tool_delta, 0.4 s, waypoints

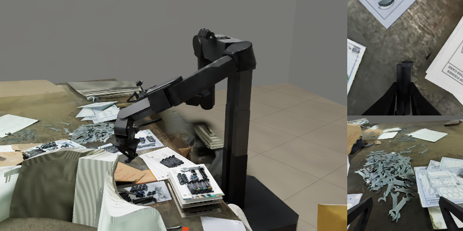R -245 688 2091, -89 33 -33, -34 3 94, 99. L -197 789 1610, 15 94 31, 93 -2 -38, 21. Camera 808, 0 34 94, 100 0 0

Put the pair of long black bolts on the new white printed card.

R500500500500500500500 L524510445503499501479
